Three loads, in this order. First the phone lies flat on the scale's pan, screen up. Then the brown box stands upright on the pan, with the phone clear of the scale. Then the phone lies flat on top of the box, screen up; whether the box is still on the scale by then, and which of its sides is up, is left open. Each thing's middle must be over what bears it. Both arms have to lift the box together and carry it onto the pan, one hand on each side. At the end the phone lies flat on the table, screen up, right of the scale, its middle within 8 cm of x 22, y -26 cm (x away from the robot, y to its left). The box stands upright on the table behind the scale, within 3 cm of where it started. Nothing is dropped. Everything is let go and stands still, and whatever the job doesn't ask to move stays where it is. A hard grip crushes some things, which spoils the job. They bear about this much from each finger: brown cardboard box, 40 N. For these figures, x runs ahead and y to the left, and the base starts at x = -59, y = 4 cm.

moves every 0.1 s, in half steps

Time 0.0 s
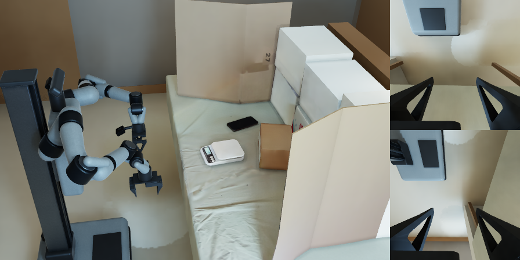C534 R450820593501600500599499516089e405732530 L433821682500600500486500599089e366762731

R505486493500488500500 L500482500500498500500 B500500497
R509470491500474500500 L498468500500494500500
R518450477498462498500 L504436503500490500500e504408515
R519442471498454498500 L503416505500486500500e504380513
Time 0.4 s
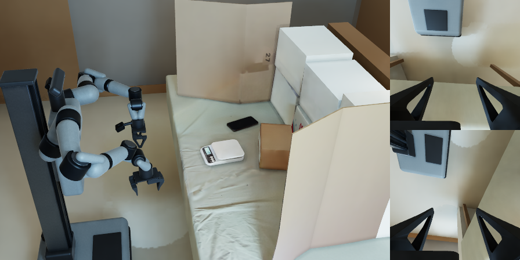C534 R451814591500600501593500537089e401726529 L433812681498600499480501598089e366752733

R523438467498450498500e452438498 L521394524504484499500
R528436466498450498500e459446502 L532390531502482498500
R527430468498450498500 L553404551502478498500e509442493
R518434473498448500500 L567418565504478499500e522470491
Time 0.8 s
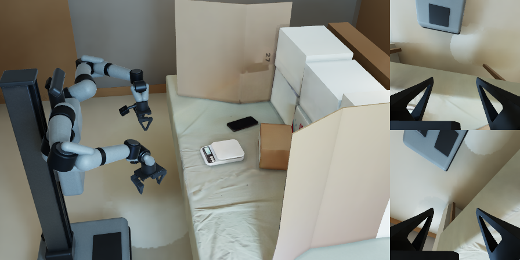C534 R455802584499600501572500569089e393717528 L441791689499600500466499594089e368736733

R525434470498448498500 L575442564500482498500
R523436471500448498500 L576460558498486498500
R520444473500454500500 L563484548498488500500
R516448478500458500500 L553490539500490500500
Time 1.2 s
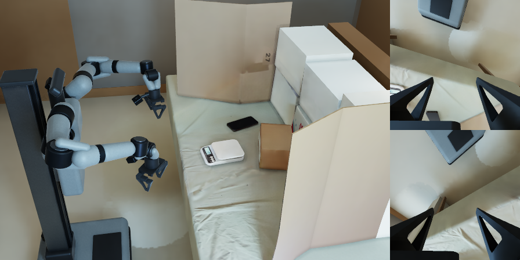C534 R460791577499600500543500590089e391714528 L454785701499600499456501590089e375737731

R512458488500466500500 L544490531503492496500
R511464494500474500500 L534494528502494498500
R505480505502484500500 L516500513
R503492509 L505504507
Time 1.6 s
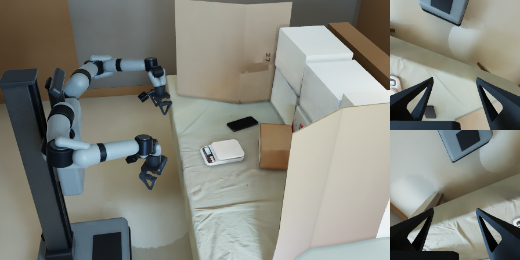C534 R461785574499600499530501595089e392714528 L460783705500600499452501588089e379735729

R498498510
R500496510 L500506500
R500496510 L500506500
R500496510 L500506500
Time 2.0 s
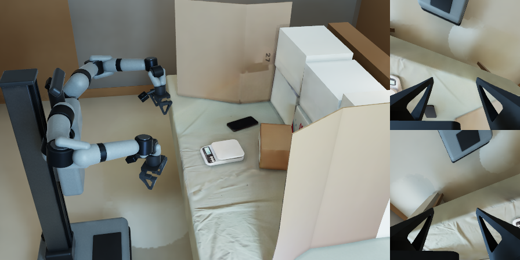C534 R461785574499600499529501596089e392714528 L460783706500600499452501588089e379735729

R501498508 L498504500
R501498506 L498504500
R499498504
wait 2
B505499500
B510499500
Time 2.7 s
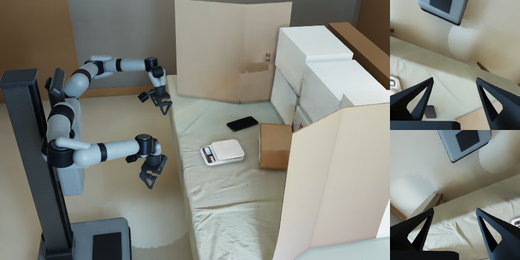C534 R462785575499600500529500596089e393714528 L460784706500600500452500588089e379735729

B515499500
B518499500
B519498500
B519498500
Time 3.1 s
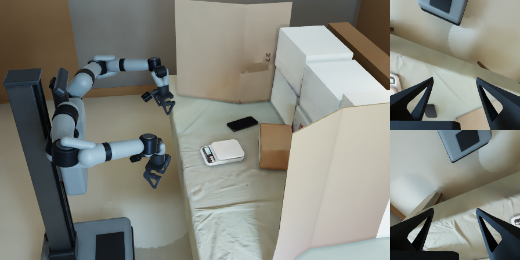C534 R466785575499600500529500596089e397714529 L464784706500600500452500588089e383735730

B519498500
B519498500
B519498500
B519497500
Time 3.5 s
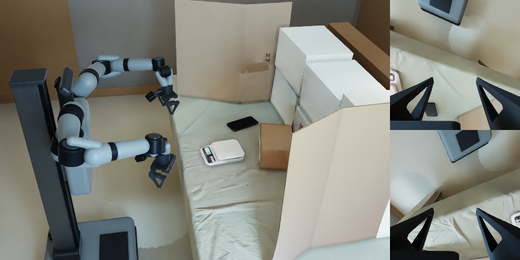C534 R471785576499600500529500596089e401714529 L469784707500600500452500588089e388735730

B519497500
B519497500
B519498500
B519498500
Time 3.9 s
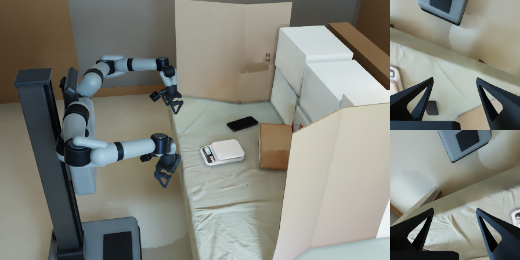C534 R476785576499600500529500596089e406714530 L474784707500600500452500588089e393735731

B519498500
B519498500
B519498500
B519498500
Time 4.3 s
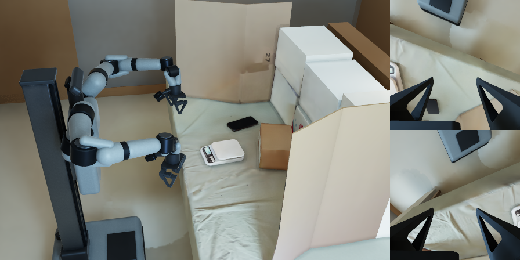C534 R480785577499600500529500596089e411714530 L479784707500600500452500588089e398735731

B519498500
B519497500
B519497500
B519497500
